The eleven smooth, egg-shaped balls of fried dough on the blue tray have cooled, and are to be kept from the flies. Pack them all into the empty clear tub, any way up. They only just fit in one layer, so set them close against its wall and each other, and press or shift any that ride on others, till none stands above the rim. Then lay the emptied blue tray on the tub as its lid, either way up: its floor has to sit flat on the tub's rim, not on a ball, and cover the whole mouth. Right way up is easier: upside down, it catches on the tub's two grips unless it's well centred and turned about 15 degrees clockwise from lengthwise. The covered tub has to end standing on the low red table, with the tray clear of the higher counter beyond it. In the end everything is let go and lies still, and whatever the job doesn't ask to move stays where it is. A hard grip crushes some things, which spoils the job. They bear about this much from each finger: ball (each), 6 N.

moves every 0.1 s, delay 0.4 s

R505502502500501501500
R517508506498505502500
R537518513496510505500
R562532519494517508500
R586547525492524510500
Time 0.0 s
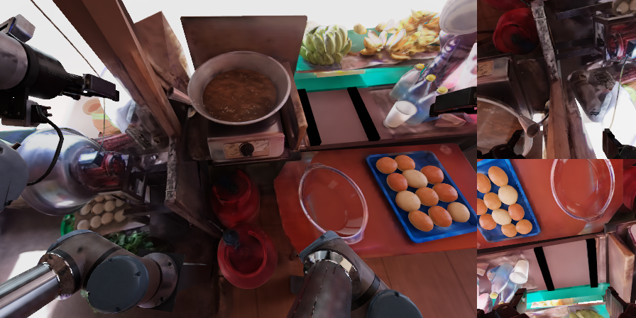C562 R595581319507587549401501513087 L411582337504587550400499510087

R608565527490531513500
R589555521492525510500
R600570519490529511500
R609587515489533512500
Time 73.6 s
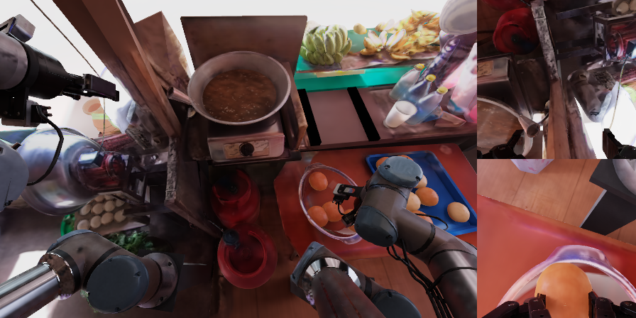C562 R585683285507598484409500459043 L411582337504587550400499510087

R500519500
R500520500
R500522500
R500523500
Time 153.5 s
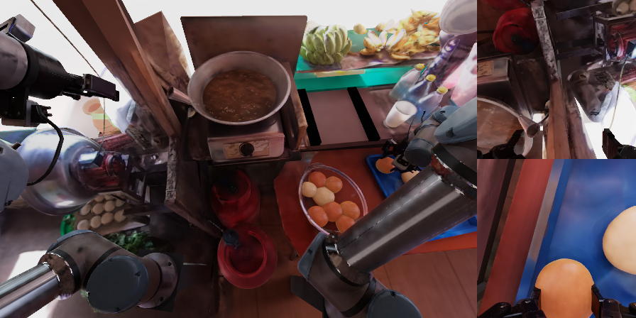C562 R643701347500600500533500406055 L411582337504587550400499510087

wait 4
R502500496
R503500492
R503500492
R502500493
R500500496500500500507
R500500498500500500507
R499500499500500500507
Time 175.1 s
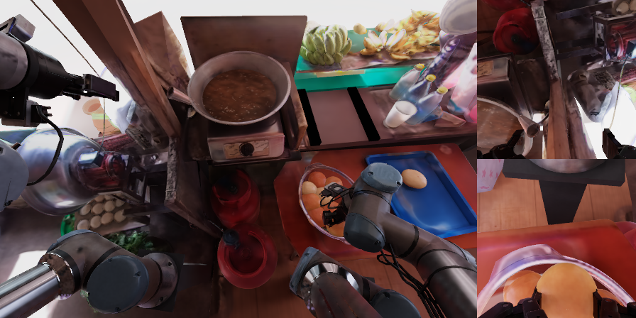C562 R572689282500598482400500502053 L411582337504587550400499510087

R500501500500500500506
hold
hold
hold
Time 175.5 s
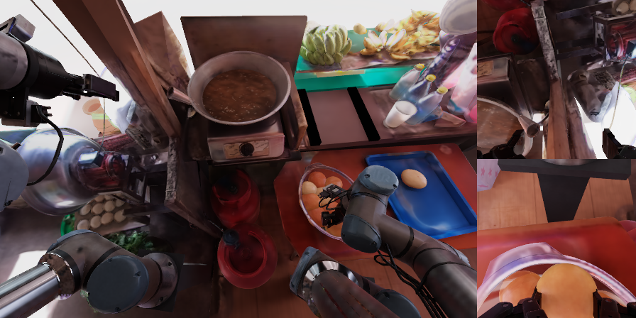C562 R572692282500598482400500502055 L411582337504587550400499510087

hold
hold
hold
hold
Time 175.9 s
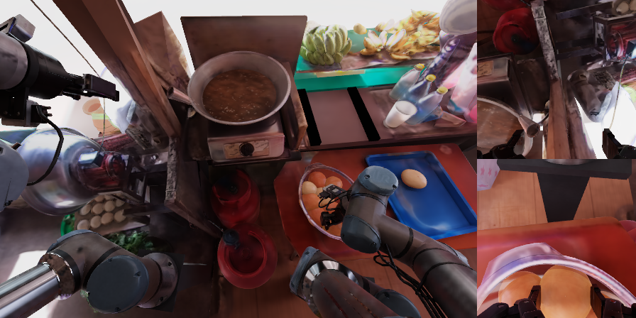C562 R572692282500598482400500502059 L411582337504587550400499510087

R500485500
R500471500
R511451506501508500508
R522436512501516499508
R539433520501524498508
R551434526502528498508
R543451521501523498500
R532467515501516499500
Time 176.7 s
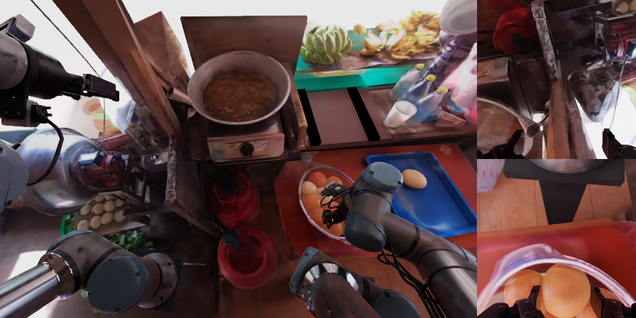C562 R573686283500598482400500504059 L411582337504587550400499510087

R519482508501510499500
R510491504501505500500
R504496502
R502499501
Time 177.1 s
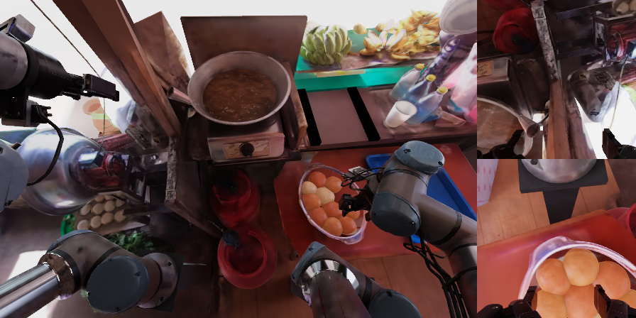C562 R582671288498599483403502523066 L411582337504587550400499510087

hold
hold
hold
hold
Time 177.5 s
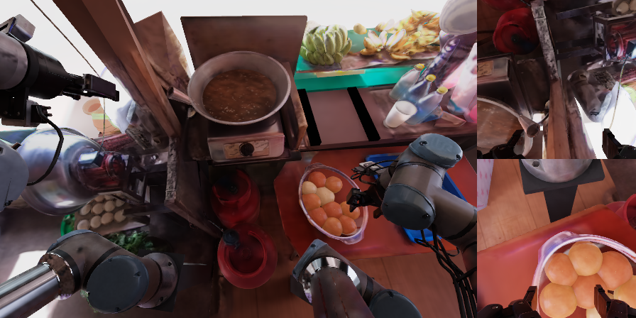C562 R586668290497599484404502529066 L411582337504587550400499510087

hold
R500500501499501500500
R504500504500504499500
R510499509500508499500
R518498516501514498500
R526497522501520497500
R534498529501526496500
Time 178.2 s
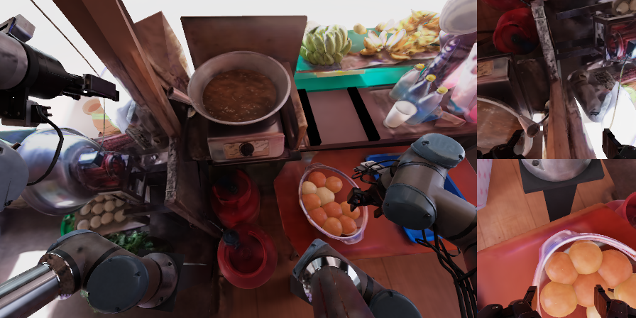C562 R586668290497599485405502530066 L411582337504587550400499510087

R542499534502532495500
R550500539502537495500
R557503542502542494500
R563506545503545494500
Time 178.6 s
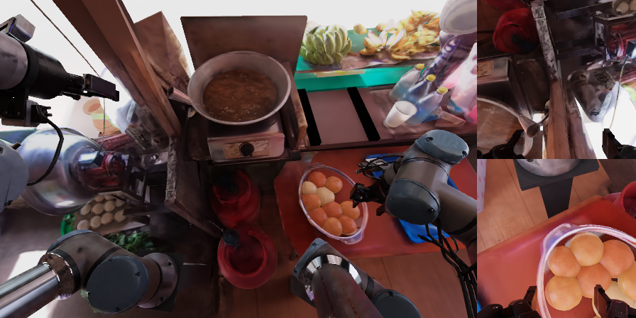C562 R590667293497599485408503539066 L411582337504587550400499510087

R569509546503548494500
R574513546503551495500
R578517545503552495500
R580522544503553495500
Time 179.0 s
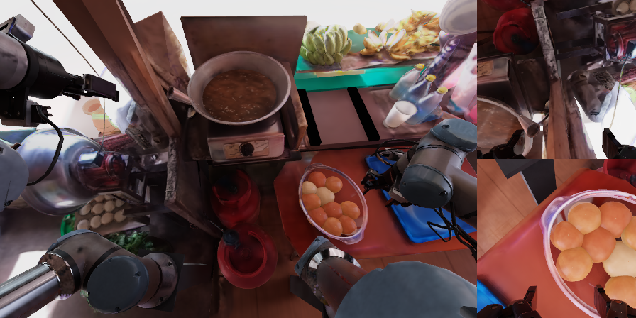C562 R601668302497599488424506564066 L411582337504587550400499510087

R582526541503553495500
R582530538503553496500
R581532534503552496500
R579535530503550497500
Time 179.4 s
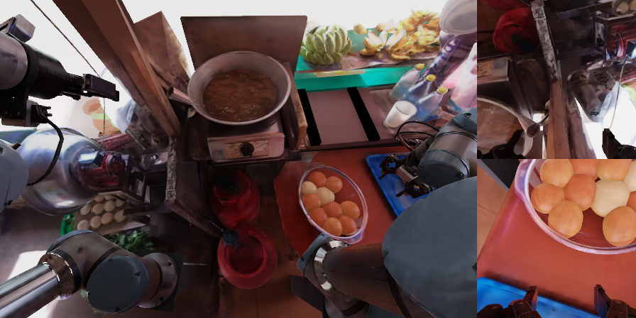C562 R618670313498600491457507590066 L411582337504587550400499510087

R575536526503547497500
R570536522503544498500
R563535518503540498500
R556533515503536498500
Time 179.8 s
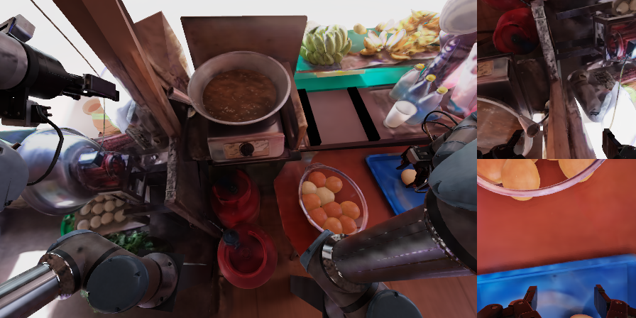C562 R637677323498600495499505600066 L411582337504587550400499510087

R548529512502530499500
R538524509502524499500
R528518506501518499500
R518511504501511500500
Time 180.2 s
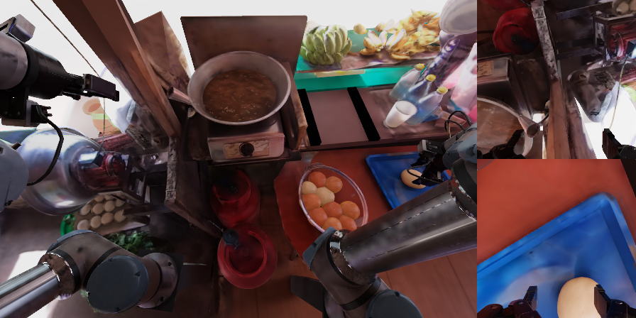C562 R654685328499600498536502593066 L411582337504587550400499510087

R510507502500507500500
R506503501500504500500
R503502501
R502501500
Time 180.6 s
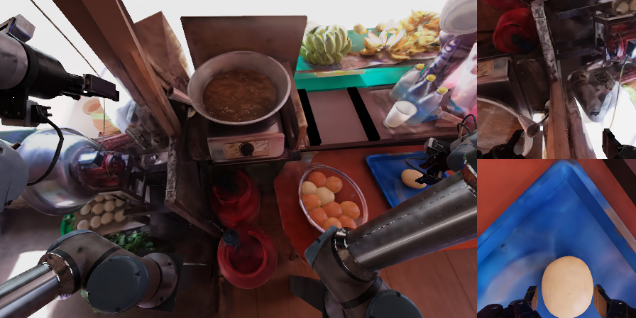C562 R664691331500600500555500583066 L411582337504587550400499510087

hold
hold
hold
hold
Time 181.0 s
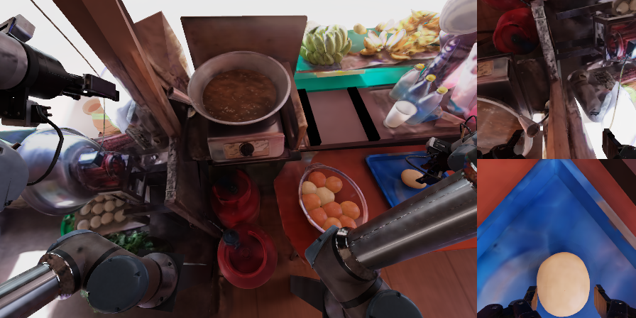C562 R665693331500600500559500581066 L411582337504587550400499510087

R500506500
R499512500
R498517500500501500500
R498519499
R497522499
R497523499
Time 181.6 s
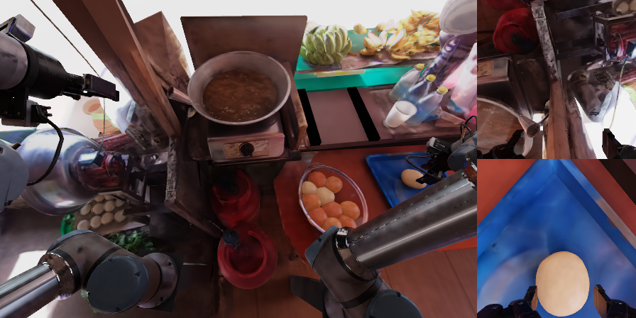C562 R666693331500600500559500580066 L411582337504587550400499510087

R497524499
R498523499
R498517499500501500491
R498512499500501500491
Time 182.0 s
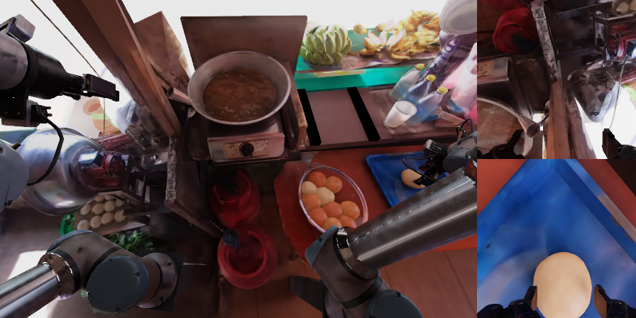C562 R666697331500600500560500580066 L411582337504587550400499510087

R498507499500501500491
R498504499
R498502499
R498501500
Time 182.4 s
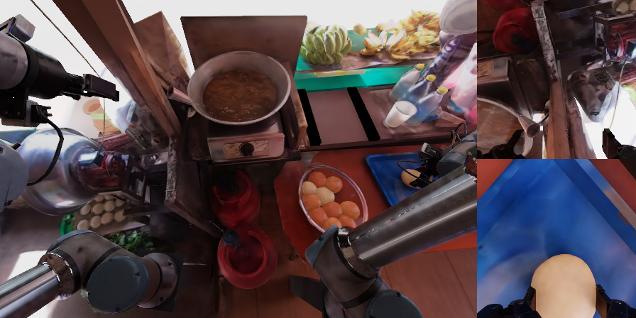C562 R666702331500600500560500580066 L411582337504587550400499510087

R498501500
hold
hold
hold
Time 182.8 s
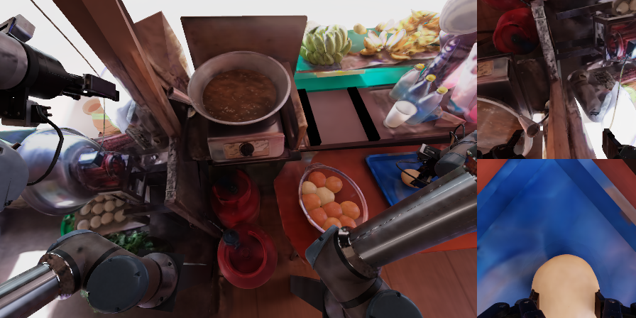C562 R666704331500600500561500579057 L411582337504587550400499510087

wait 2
R500490500
R500480500
R500465500
R502452501
R490438498500492498500
R478428495500484497500
R459428491500476496500
R444432486500471495500
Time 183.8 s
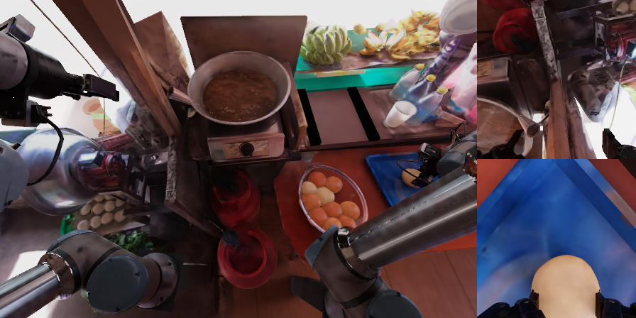C562 R665700331500600500561501579057 L411582337504587550400499510087

R452450488500477496500
R466467491500484497500
R480482494500491498500
R491491497500496499500
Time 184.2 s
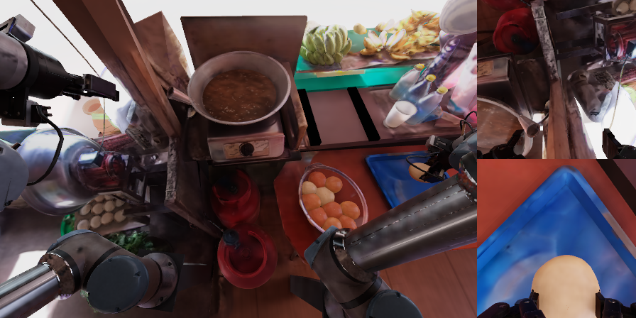C562 R660685330501600500552499585057 L411582337504587550400499510087

R496495499
R499497499
R500498500
hold
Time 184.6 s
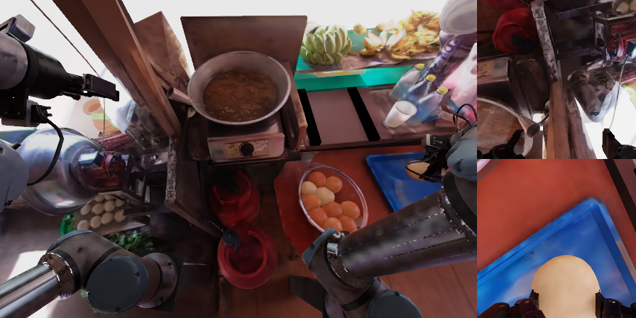C562 R651675328504600500538498593057 L411582337504587550400499510087

hold
hold
hold
R491501501500497500500
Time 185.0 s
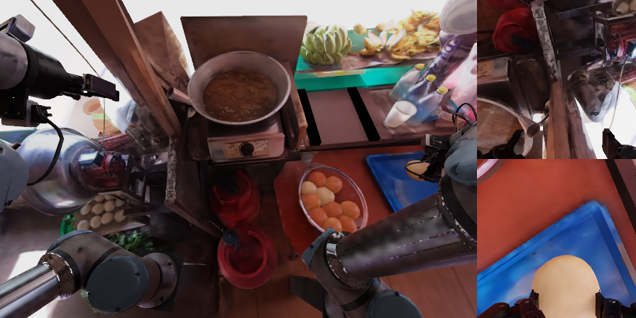C562 R650674327504600500537498593057 L411582337504587550400499510087

R465502502500488498500
R429504500499476496500
R391507494499463494500
R362511483499452492500
R386510483499460493500
R380513471499456493500
R384515462499456492500
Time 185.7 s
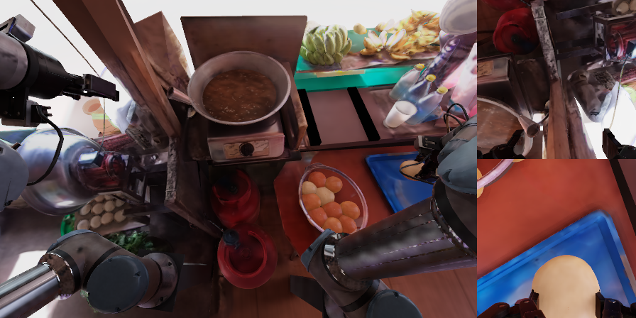C562 R642675328506600500529498596057 L411582337504587550400499510087

R390516456500457493500
R410514459500464494500
R439511469500475496500
R464507480500485497500
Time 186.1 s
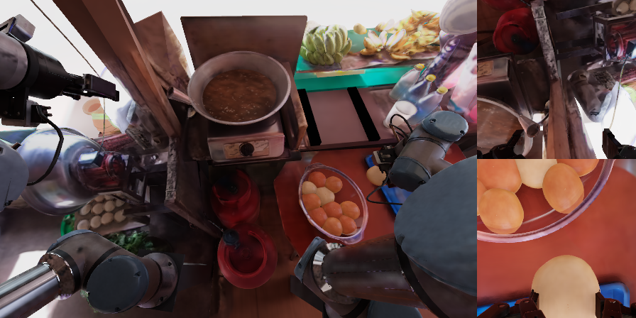C562 R612677324511599503493498600057 L411582337504587550400499510087

R482504489500492498500
R491502495500496499500
R496501498
R498500499
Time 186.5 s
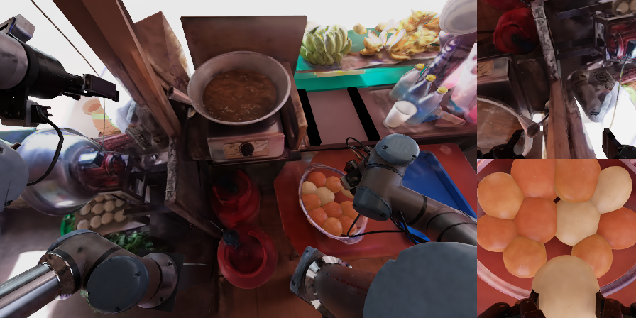C562 R590680314515599506463500593057 L411582337504587550400499510087

hold
hold
hold
hold
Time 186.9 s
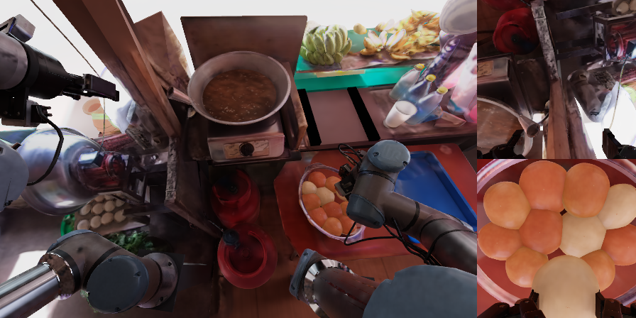C562 R587681312516598507458500591057 L411582337504587550400499510087

hold
R501506500
R501512500
R501518500
R500522500
R500519500
R500520500
R500520500
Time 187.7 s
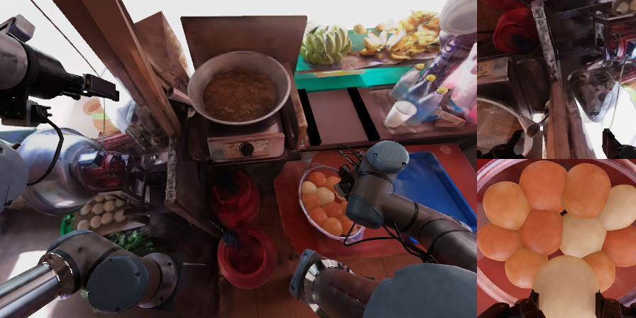C562 R587682312516598507458500591057 L411582337504587550400499510087

R500521500
R500518499
R500515499
R500510499500501500506
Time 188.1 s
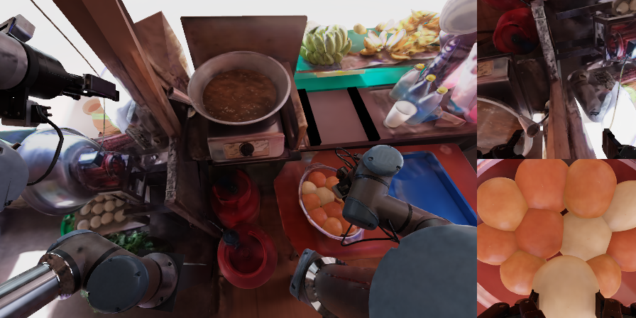C562 R587687312516598507458500591057 L411582337504587550400499510087

R500506500500501500506
R500503500500501500506
R500502500500500500506
hold
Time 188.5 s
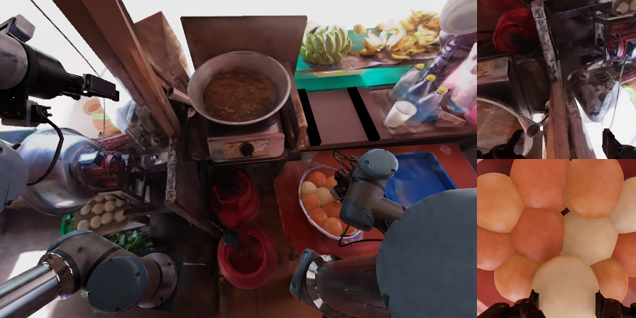C562 R587691312516598507458500591057 L411582337504587550400499510087

hold
hold
hold
hold
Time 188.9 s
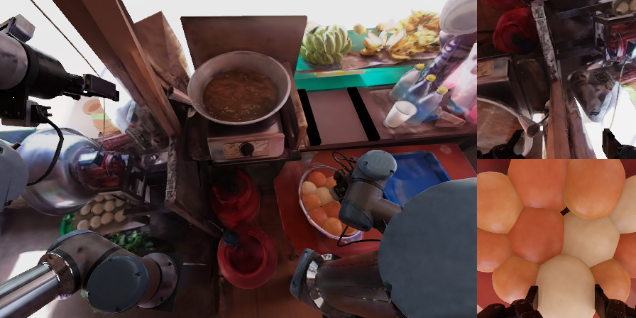C562 R587692312516598507458500591064 L411582337504587550400499510087

hold
hold
R500491500
R500483500
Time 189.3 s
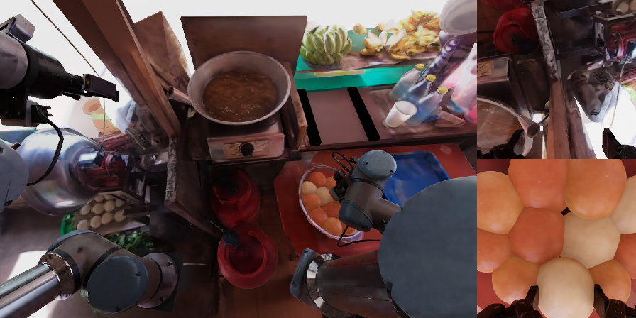C562 R587692312516598507458500591064 L411582337504587550400499510087

R500464500
R501446501
R500428501500500500460
R500415501500500500460
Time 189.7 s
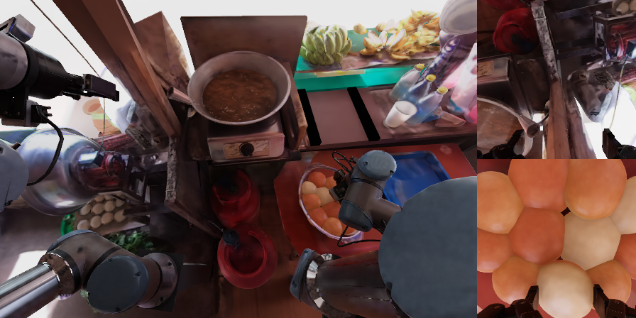C562 R587692312516598507458500591064 L411582337504587550400499510087

R500430500500500500460
R500450499
R499470499500500500470
R500484500500500500484
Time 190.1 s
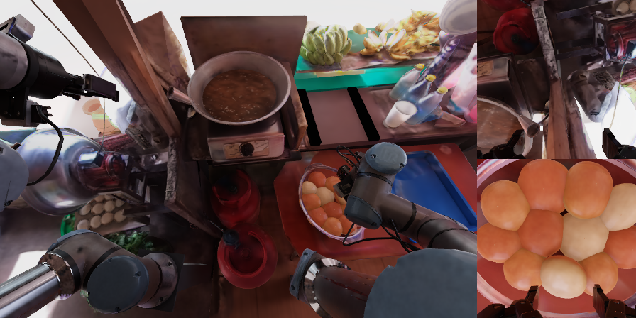C562 R587681312516599507458500591063 L411582337504587550400499510087

R500492500
R500496501
R500498501
hold
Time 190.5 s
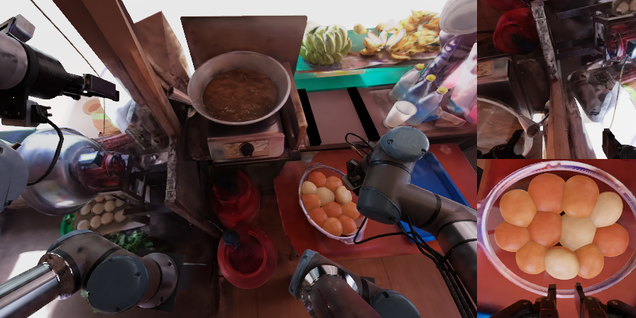C562 R587667312516599507458500591023 L411582337504587550400499510087

hold
hold
hold
R502507500500502502500
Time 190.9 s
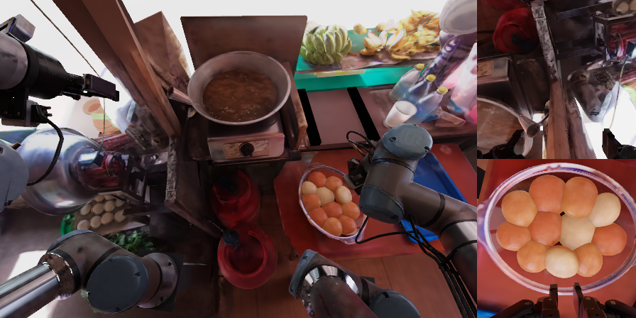C562 R587666312516599507458500591020 L411582337504587550400499510087

R504512500499504503500
R506517500498506505500
R507521500498507506500
R507523500498508507500
R507522500498507506500
R507521500498507506500
R506520500498507506500
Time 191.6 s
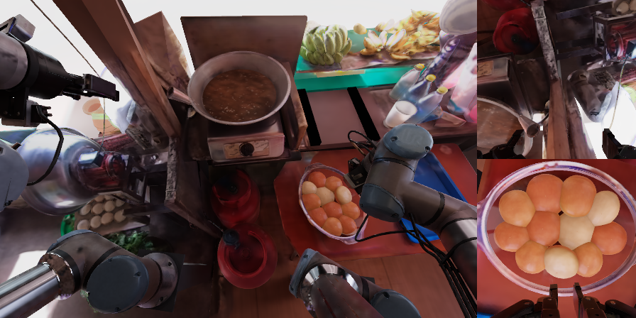C562 R587668313514599506460500592020 L411582337504587550400499510087

R506519500498506506500
R505518500498506505500
R505516500498505505500
R505514500498505504500
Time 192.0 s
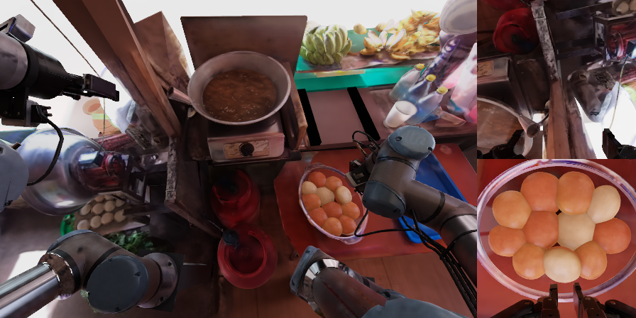C562 R589673313509600504466500594020 L411582337504587550400499510087

R505513501499505504500
R505512501499504504500
R504511501499504503500
R504509501499503503500
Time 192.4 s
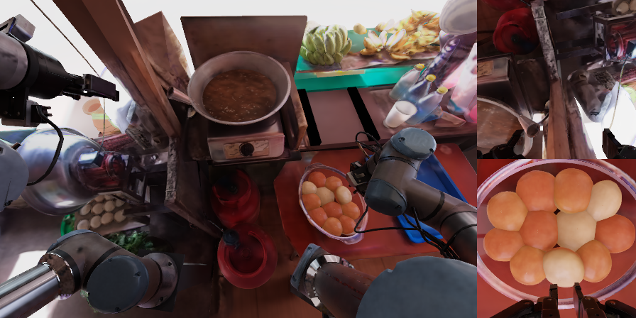C562 R590677313505600502470500595020 L411582337504587550400499510087

R503507500499503502500
R503507500
R502506500
R502506500
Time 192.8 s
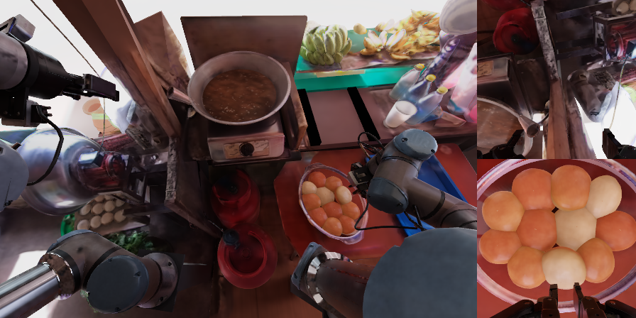C562 R591680313502600500474500596020 L411582337504587550400499510087

R501506500
R501506499
R500506499
R500506499
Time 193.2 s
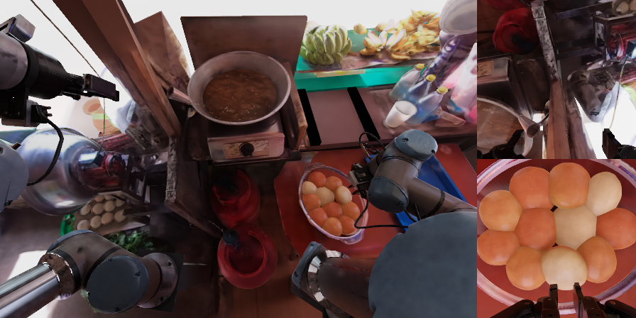C562 R592682313500600500475500597020 L411582337504587550400499510087

R500505499
R500505499
R500505499
R500505499
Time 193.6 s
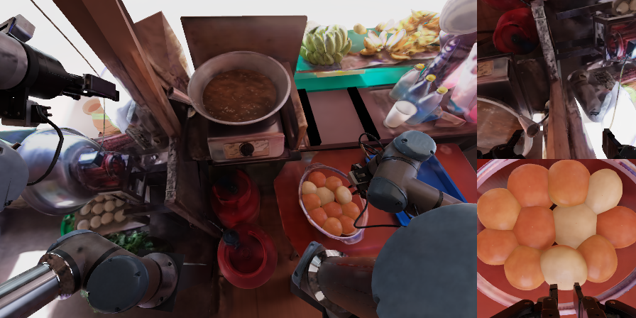C562 R592683313500600500476500597020 L411582337504587550400499510087

R500505499
R500505499
R500505498
R500505498
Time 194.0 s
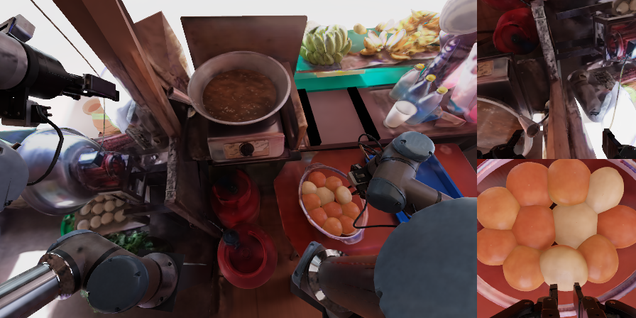C562 R592684314500600500476500597020 L411582337504587550400499510087

R500504498
R500503499
R500502499
hold
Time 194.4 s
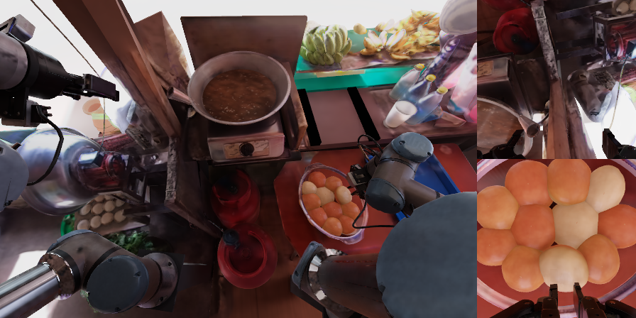C562 R592685314500600500476500597020 L411582337504587550400499510087

hold
hold
R499501499
R499502500
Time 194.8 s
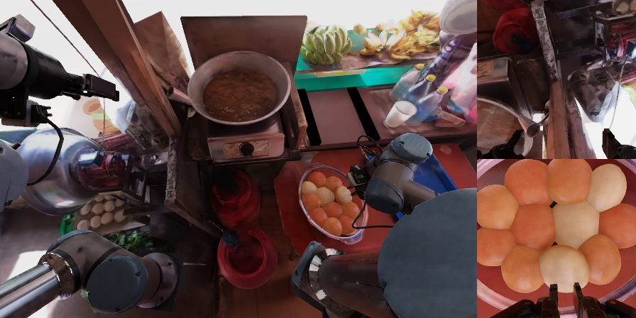C562 R592686313500600500476500597020 L411582337504587550400499510087

R499503500
R500502500
R500503500
R499503500
R499503500
R498502500
R498502501
R497501501
